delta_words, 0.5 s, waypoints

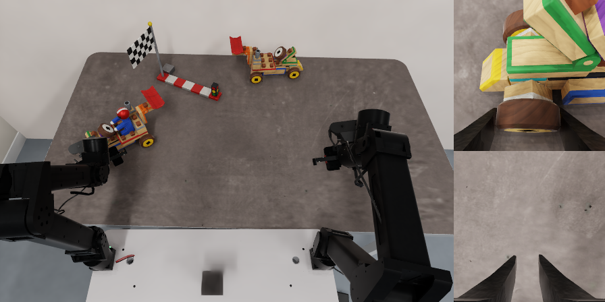R 301 662 375, -5 91 42, 99 -1 14, 19. L -413 807 450, -38 72 58, 85 2 53, 51. Camera 836, 1 86 52, 100 -1 0

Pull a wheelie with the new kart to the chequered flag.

R right 0 tipaway 0 close 1 L right 142 up 7 away 148 tipaway 2 cw 26 tipright 1 close 41
